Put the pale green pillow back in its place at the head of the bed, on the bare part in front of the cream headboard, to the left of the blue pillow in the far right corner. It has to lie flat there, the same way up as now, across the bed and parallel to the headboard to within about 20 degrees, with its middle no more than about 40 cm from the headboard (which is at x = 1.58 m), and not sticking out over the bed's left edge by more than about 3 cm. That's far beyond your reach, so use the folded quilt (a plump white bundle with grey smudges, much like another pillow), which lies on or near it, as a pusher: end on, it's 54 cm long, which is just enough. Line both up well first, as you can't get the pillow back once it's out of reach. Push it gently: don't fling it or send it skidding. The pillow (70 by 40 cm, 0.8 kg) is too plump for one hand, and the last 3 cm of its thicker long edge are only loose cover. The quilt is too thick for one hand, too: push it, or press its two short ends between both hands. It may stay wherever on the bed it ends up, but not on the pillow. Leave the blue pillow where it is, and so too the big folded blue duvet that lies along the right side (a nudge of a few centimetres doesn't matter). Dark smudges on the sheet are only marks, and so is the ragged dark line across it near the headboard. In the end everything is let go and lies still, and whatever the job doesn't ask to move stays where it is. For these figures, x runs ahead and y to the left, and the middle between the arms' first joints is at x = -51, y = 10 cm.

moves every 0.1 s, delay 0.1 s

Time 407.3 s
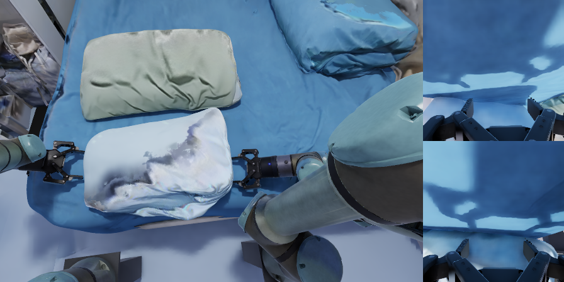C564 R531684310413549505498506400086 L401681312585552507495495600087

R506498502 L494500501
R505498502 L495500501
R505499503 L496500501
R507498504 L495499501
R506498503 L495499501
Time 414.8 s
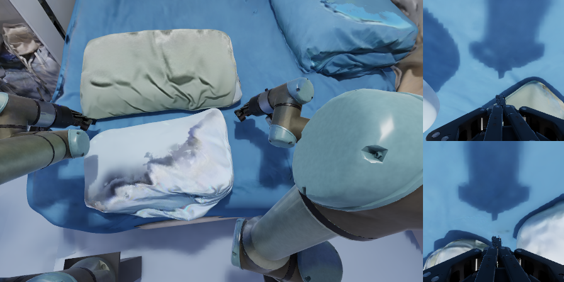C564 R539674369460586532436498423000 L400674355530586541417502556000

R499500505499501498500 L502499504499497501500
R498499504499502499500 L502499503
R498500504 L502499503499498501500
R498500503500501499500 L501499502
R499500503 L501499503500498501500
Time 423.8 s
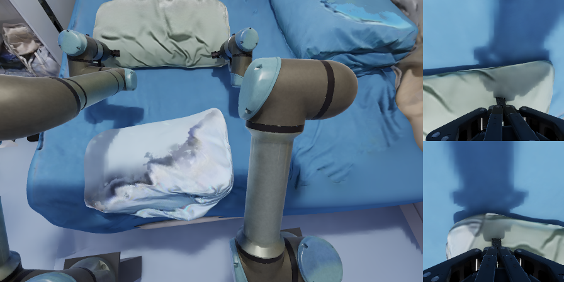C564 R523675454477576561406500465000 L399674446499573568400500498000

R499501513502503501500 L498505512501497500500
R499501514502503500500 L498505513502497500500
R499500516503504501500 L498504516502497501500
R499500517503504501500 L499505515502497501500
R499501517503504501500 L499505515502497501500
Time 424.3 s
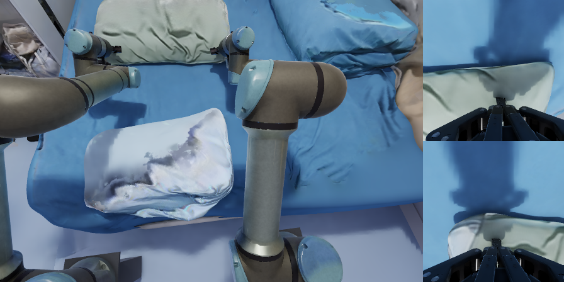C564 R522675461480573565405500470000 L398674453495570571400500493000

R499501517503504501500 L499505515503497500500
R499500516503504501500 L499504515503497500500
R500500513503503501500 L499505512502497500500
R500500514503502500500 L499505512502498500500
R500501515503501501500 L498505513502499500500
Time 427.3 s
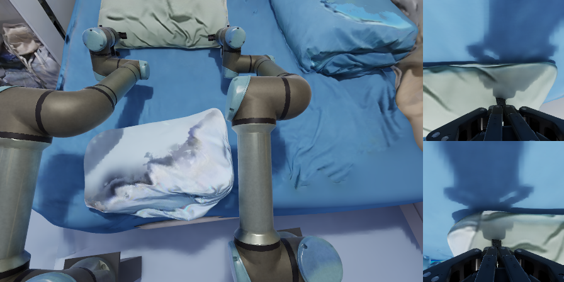C564 R521675489482559579402500478000 L397674481491554583401500489000

R501501503 L498505502
R501501503 L498505502500500501500
R501500503 L498505501
R501500503 L498505501
R501501503 L499506502
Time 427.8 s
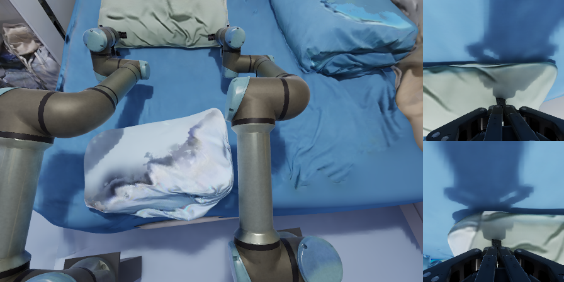C564 R521675490482558580402500478000 L397674482490553584401500489000

R501501502501500500500 L499506502
R501501501 L499506500
L499505499
R501502500 L499505499
R501502500 L499505499
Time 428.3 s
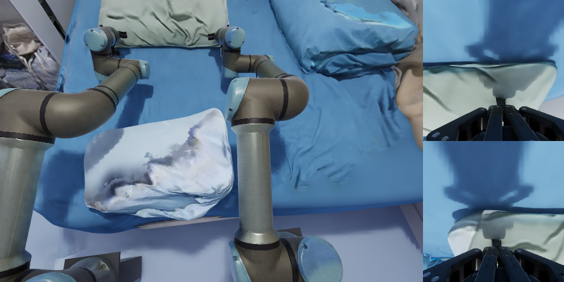C564 R521675491482557580402500478000 L397674483490553584401500489000

L499505499
L499505499
L499505499
L499505499
L499505499
L499505499
L499505499
L499505499
L499505499
R502500496 L497505493
R503500493 L496505487
R504498490 L494504483
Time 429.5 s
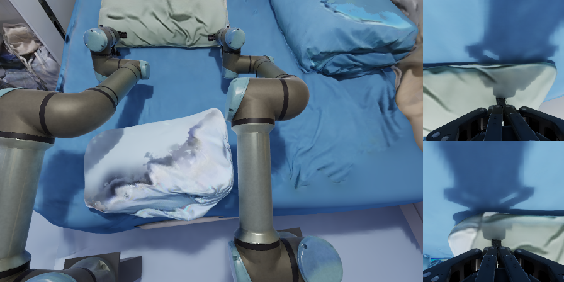C564 R521677490482558580402500478000 L397675482490553584401500489000

R502493494 L495502488
R503494493 L496498489
R503495492 L497496487
R504495490 L496497484
R502495493 L497496488
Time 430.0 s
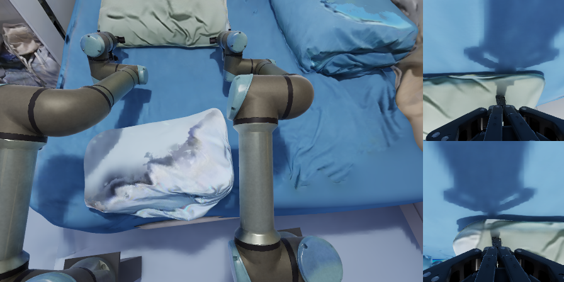C564 R523677486482558580402500478000 L395676475490554584401500489000

R502494493 L498496489499500499500
R502494492 L500495487
R503494490 L500495484498500498500
R502494493500499500500 L500496488
R501494493 L501495489498501499500
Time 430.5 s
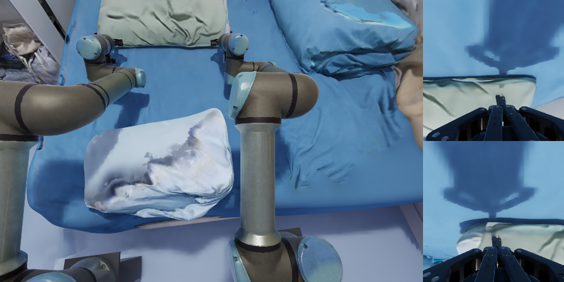C564 R524677482482558580402500478000 L395675469491556583401501489000

R501494492499498500500 L500495487
R501494490499498499500 L501494484498501499500
R502493490 L501494484
R501494490499498499500 L501494485498500499500
R501494490 L501494484498500499500
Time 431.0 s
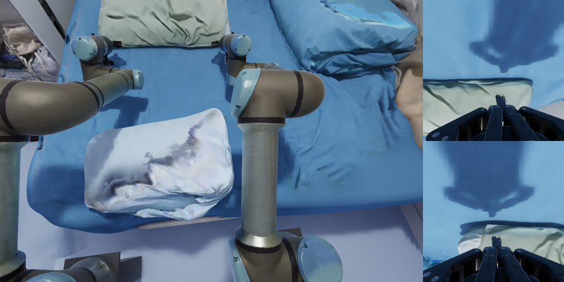C564 R525676477481559578403500476000 L395673463493558581401502490000

R501493490499498500500 L502494484497500499500
R501493490499498500500 L502494484498501499500
R501493490499498499500 L502494485498501499500
R501494489499498499500 L502494484498501499500
R501494489499498499500 L501494484498500499500
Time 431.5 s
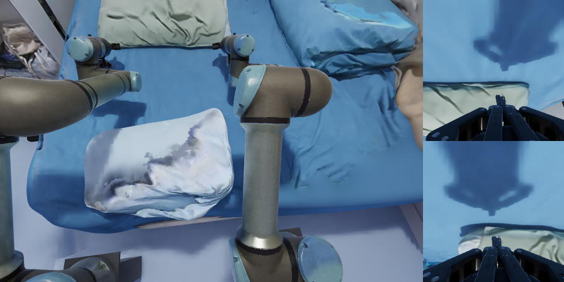C564 R525675472479561576404500473000 L396671456494561579400503491000

R501494491 L501495486498500499500
R501494492499498500500 L501495487498500499500
R501494491 L502495486498501499500
R501493490499498499500 L502495484498501499500
R501494489499498499500 L502494484498501498500
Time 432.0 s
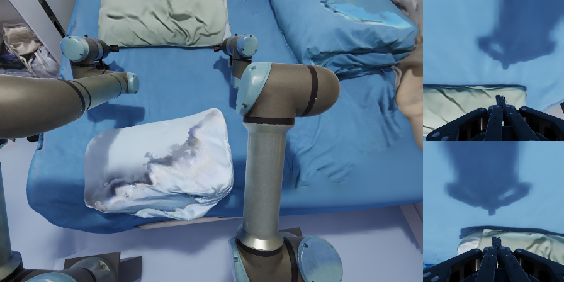C564 R526674468477563574405500470000 L397670449496564577400504491000

R501494490 L501493484
R501494490499498500500 L501494484498500499500
R501494490499498499500 L501495484498500499500
R501494491 L502495486497500499500
R501494491499499500500 L502495486
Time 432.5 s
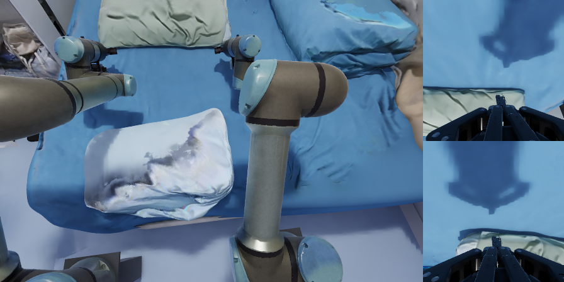C564 R526673463475565572406501467000 L398668442498566575401506492000

R501494491499498500500 L501495486498501499500
R501494490 L502495484
R501495489499498499500 L502494484498501499500
R501494489498498499500 L501494484498500499500
R501493490 L502494484497501499500
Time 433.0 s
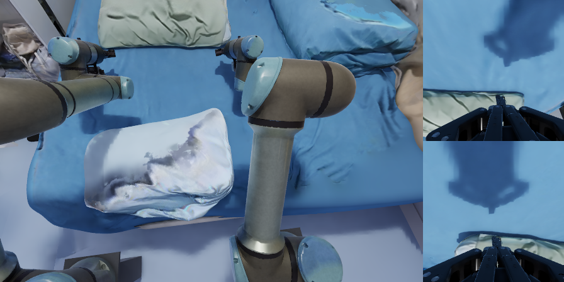C564 R527672458474567570407501464000 L399666435499569573401507492000

R501494490499498500500 L502495484497501499500
R501495491 L501495486
R501494491499498499500 L500495486498500499500
R501494491 L501495485
R501494490499498499500 L501494484498500498500
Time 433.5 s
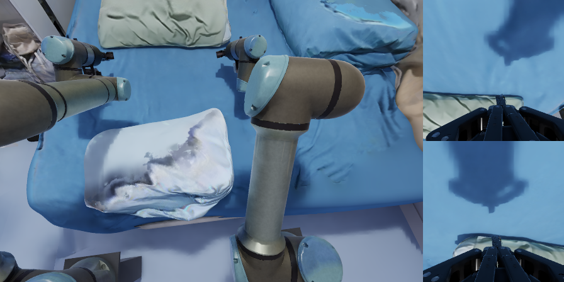C564 R527671454473569567408501462000 L400664428501571570401508493000

R501495489499498500500 L501494484498500499500
R501494490 L502494484497501498500
R501494489499498499500 L501495484
R501494490499498499500 L502495484498501499500
R501494491 L501495486
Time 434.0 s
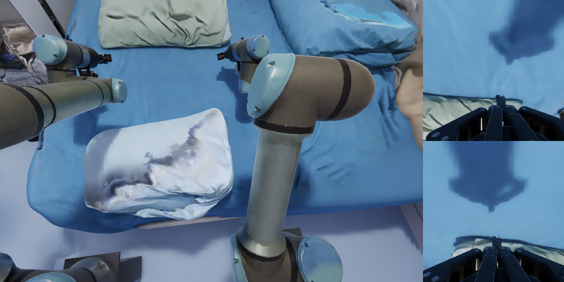C564 R527670449471570565409501459000 L400662421503574568401510494000

R501495491499499500500 L502495486498500499500
R501495490499498500500 L502495485498500499500
R501494489498498499500 L502495484497501498500
R501495490 L501495484
R501495490499498499500 L501495484498501499500
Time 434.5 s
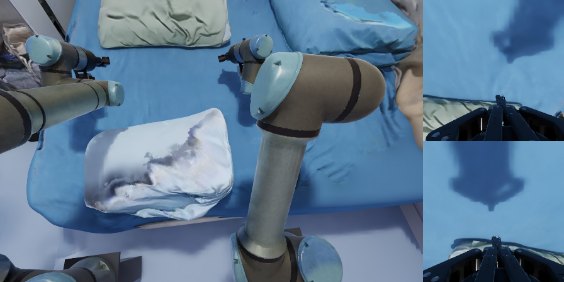C564 R528669444470572562410500457000 L401660414505576565401512494000

R501495490 L501495483498500499500
R501494489499497500500 L502494484497500499500
R501495491 L502495486
R501495491499498499500 L502495486498501499500
R501495491499499499500 L502496485
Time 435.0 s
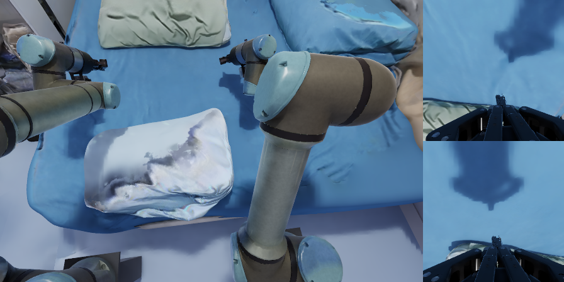C564 R528669439468573560411500454000 L402658408506578562401513494000

R501494489499498499500 L501495483498501499500
R502495489499498500500 L501495483498500499500
R501495489499498500500 L502495484497500499500
R501495490498498499500 L502496484497500499500
R501495490 L502495484498501499500
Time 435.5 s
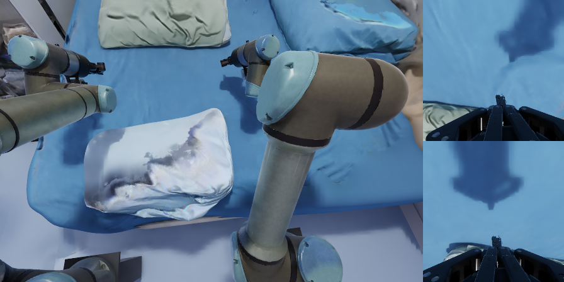C564 R529668434467575557413499451000 L403656400508580560401515494000

R501495491 L501496486498501499500
R502496490499499500500 L501496486
R501494490499498500500 L501496485498500499500
R501495489499497499500 L502495483498500499500
R501495490 L502495483497501498500
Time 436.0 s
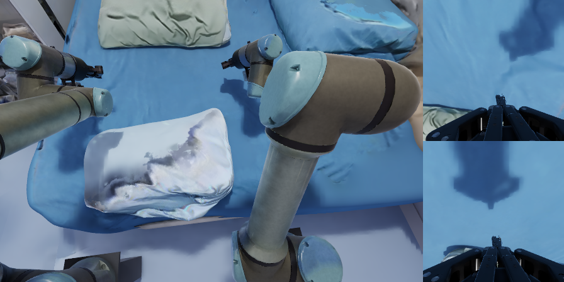C564 R529667429467577555414499449000 L404654394510581557401516495000

R501495490499498499500 L502495483
R501495490 L502496484498501499500
R501495489498498500500 L501496484498500499500
R501496491 L501496486
R501495491499498499500 L502496485498500499500
